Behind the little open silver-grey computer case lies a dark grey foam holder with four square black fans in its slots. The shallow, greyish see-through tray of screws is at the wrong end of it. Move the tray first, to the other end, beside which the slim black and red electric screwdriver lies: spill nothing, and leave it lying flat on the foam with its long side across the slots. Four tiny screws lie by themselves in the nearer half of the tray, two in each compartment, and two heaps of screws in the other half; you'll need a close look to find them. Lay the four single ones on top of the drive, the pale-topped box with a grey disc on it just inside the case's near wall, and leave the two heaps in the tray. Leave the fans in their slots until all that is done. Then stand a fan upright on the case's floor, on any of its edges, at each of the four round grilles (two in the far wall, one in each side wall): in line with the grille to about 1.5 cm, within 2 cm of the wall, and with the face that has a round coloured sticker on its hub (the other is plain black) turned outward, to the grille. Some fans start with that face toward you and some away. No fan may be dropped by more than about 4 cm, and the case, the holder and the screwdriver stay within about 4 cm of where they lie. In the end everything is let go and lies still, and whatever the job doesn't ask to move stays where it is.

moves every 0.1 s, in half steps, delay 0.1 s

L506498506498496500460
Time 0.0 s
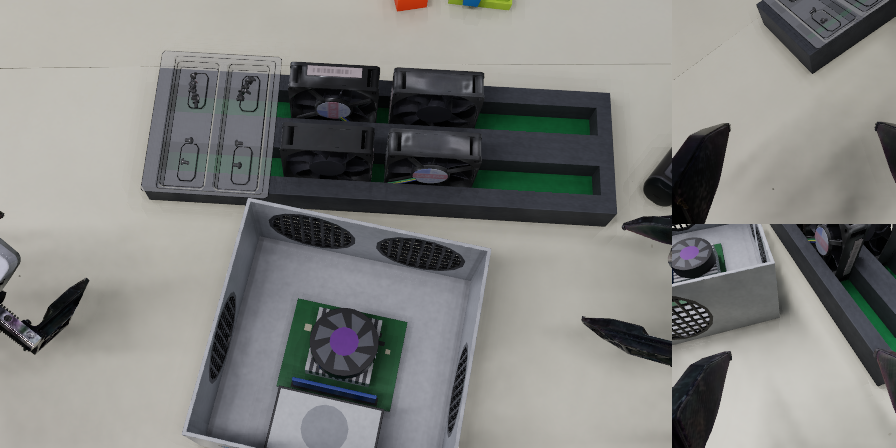C570 R552656296427558537547503588082e584632232 L441659303541553574577523441083e433637223

L513496511494494498460
L529492527486484497460
L540490536480478495471
L552492542474472493484
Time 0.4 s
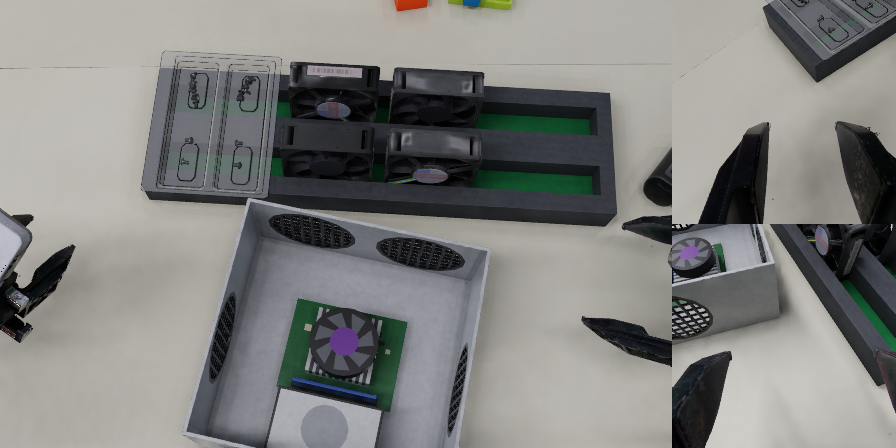C570 R552656296427558537547503588082e584632232 L444657308536556575581520445031e433637228

L554498539468468494495
L556504537464466494500
L556512533462466494500
L554518537468466496500
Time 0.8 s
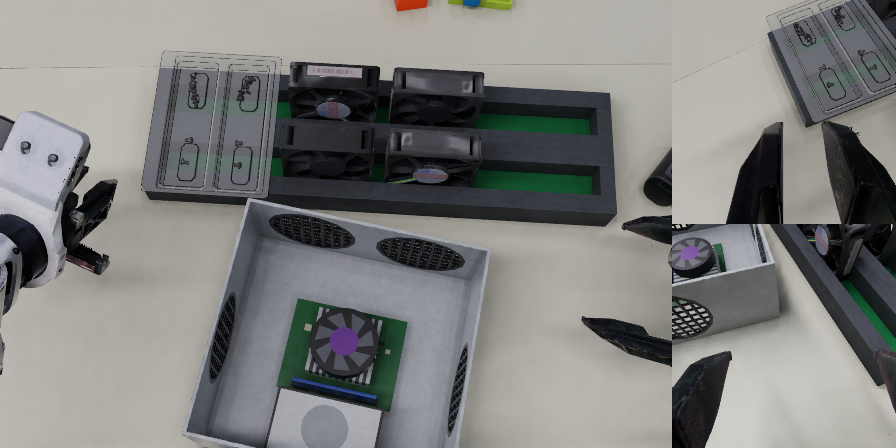C570 R552656296427558537547503588082e584632232 L454652318526563573591509460021e438637246

L554524537474468495500
L551520524482480493500
L549522526496484492500
L540520530508484496500
